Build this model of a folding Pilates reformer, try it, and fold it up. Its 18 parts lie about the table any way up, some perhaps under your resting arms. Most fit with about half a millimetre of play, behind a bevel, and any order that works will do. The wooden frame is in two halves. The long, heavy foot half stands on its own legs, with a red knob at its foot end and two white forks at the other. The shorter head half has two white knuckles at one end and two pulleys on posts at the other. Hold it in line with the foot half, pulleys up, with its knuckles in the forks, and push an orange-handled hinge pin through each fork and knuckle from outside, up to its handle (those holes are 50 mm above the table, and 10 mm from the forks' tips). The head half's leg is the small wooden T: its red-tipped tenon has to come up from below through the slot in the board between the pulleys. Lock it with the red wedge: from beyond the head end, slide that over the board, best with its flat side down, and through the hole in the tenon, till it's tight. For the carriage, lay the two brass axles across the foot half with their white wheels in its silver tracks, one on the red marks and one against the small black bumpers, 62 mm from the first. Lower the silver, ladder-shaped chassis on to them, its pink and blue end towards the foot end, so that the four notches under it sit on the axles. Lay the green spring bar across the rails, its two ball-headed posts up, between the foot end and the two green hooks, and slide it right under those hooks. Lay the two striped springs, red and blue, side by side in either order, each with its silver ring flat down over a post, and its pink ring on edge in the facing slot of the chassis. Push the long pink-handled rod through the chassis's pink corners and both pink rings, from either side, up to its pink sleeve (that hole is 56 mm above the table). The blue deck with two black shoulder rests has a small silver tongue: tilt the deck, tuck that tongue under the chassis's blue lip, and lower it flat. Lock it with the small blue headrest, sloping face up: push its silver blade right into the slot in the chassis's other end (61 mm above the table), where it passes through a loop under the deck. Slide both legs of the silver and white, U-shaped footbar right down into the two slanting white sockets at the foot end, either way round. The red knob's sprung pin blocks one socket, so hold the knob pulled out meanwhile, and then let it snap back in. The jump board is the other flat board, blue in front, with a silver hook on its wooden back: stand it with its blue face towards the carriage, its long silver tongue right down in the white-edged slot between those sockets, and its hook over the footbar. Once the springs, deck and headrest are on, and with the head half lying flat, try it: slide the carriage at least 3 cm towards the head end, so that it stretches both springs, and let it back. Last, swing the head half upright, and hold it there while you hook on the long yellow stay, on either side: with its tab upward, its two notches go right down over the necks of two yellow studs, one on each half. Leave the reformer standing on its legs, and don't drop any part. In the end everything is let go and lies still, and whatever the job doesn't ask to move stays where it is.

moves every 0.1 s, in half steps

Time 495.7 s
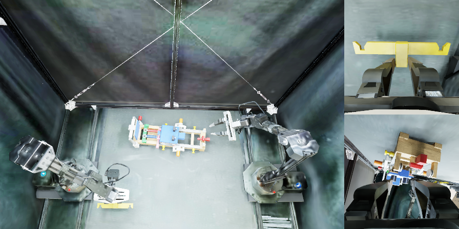C564 R558783367415553498488485598031 L442798280500600501400500498021

R517510503470536507500
R516512504472536508500
R503512500480524506500
R494510500489512503500
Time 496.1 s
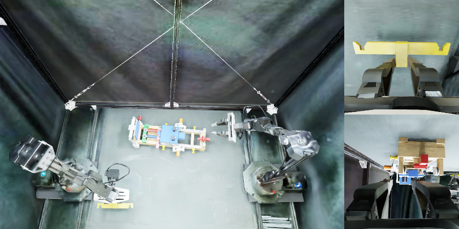C564 R560784369414550507507497600031 L442798280500600501400500498021

R487512496493504501500
R483514492493502501500
R479514490494500500500
R483514489
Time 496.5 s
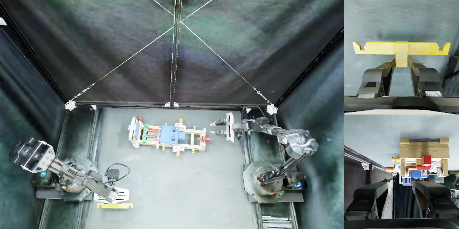C564 R558786370414550509510499599031 L442798280500600501400500498021

R489510489
R493506490
R493506490
R493504490
